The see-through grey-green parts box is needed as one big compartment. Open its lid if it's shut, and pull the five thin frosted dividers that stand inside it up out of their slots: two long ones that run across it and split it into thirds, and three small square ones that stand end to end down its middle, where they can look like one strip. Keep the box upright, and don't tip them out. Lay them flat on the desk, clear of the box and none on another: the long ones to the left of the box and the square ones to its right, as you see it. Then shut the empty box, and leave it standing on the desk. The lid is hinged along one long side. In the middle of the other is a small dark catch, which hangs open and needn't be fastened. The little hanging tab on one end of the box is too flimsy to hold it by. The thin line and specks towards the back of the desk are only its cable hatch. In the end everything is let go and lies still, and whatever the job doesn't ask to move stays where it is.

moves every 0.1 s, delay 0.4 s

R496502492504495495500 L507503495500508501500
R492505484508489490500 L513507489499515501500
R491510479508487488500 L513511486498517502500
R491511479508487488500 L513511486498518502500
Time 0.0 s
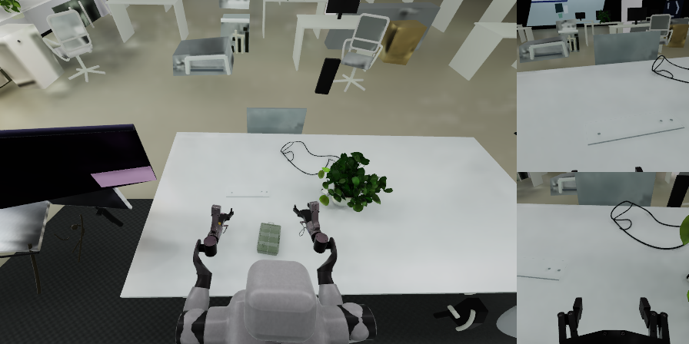C550 R566762409484528595599503516071e581756266 L457766407514531594599501485071e437754266

R491511480508487488500 L514511486499518502500
R491512480508487488500 L513511486499518502500
R491511479508487488500 L514510487498518502500
R492511479508487488500 L512509488499517502500
R492510480508488488500 L513508488499518502500
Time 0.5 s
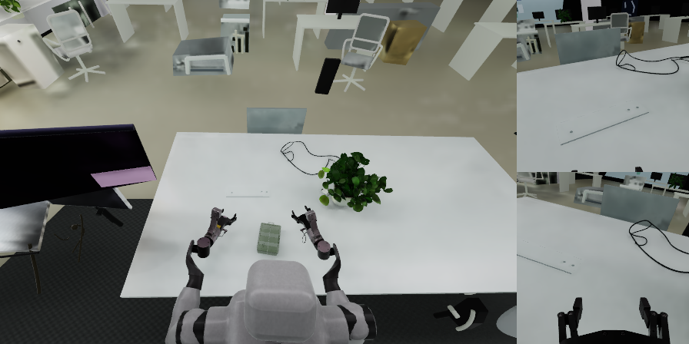C550 R560763400467516593591481536071e590754259 L465770400541533585590502456071e428751266

R492511480508488488500 L513509487499518502500
R490510480508487489500 L513508488499517502500
R491510480508487489500 L514509488499517502500
R492510480508487488500 L514508488499518502500
R492510480508487488500 L513509488499518502500
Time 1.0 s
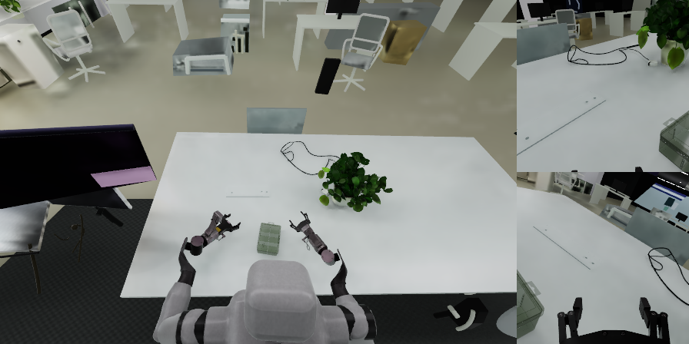C550 R555766390449510586575455549071e600750256 L473775393566536566570503429071e419746270

R492509481509487488500 L512508489499518502500
R491509481509488488500 L513508489499518502500
R492508482509488489500 L513508489499517502500
R491508481509487489500 L515508489499517501500
R492508482509487488500 L516508488499518501500
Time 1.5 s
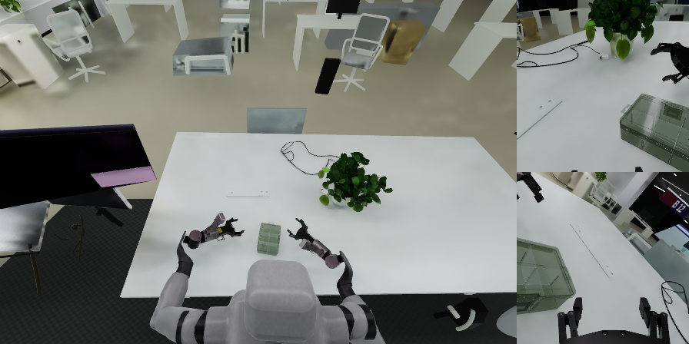C550 R549770380432510573550433556071e607746256 L481779385583539541543503410071e417743280

R492506482509488489500 L515507489499518501500e504488531
R493506483508489490500 L514506490499516501500e503486530
R494506486507490491500 L510507492500514502500
R495504489506492493500 L509505493500511502500
R498502495503496496500 L506502497499506501500
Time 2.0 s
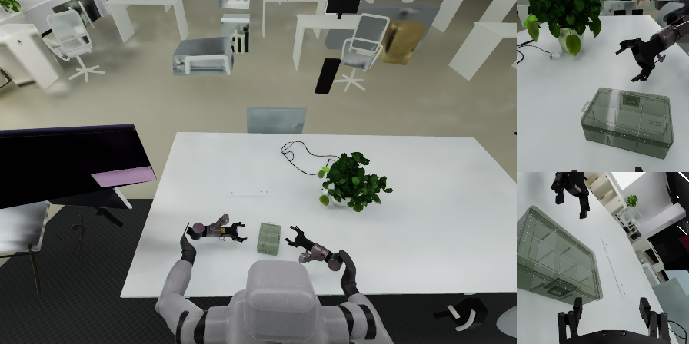C550 R544773370419514557521417551071e611743257 L488783378591541512512501401071e419740292

R498501495502497497500 L505501497499505500500e498489513
R497501494503496496500 L505502496500506500500e497487515
R496501493503495496500 L502505496500507502500
R497502494503495496500 L503504496500507502500
R497501494504496496500 L506503496500506501500
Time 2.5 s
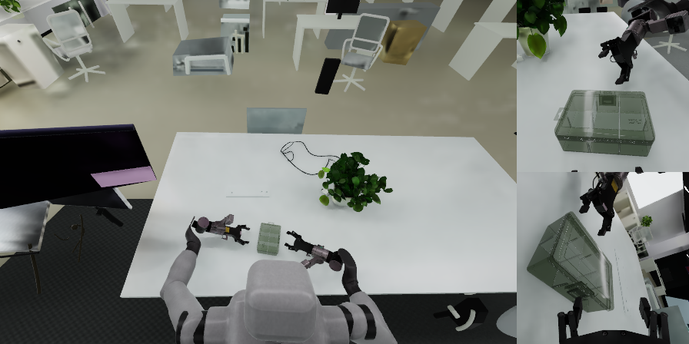C550 R542776365415519549506411545071e613742258 L492785374591542496495500400071e422736302

R497501495503496497500 L506502496500505500500e501489513
R498500496502498499500e506496503 L503502497500503500500
Re505496502 L498502500
L498501501
hold
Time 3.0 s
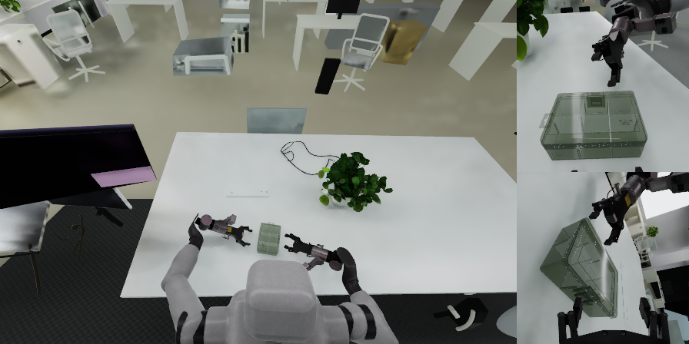C550 R540776361412522543497409540071e614741259 L495787372589543486484500401071e423732307

hold
hold
R494508501499499499500 L502503500
R487516502 L505507501
R484514504 L508509501
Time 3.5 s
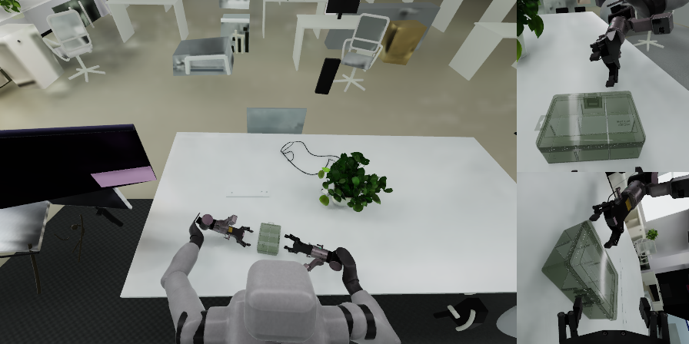C550 R540776361412522543496408540071e614741260 L494787372589544485483500401071e423730309

R485509504 L508509500e505495508
R486505504 L508509500e504494509
R487503503 L505511499
R492495502e502499504 L506508500
R497489501e507495502 L508506500
R498481500501499498500 L507503500
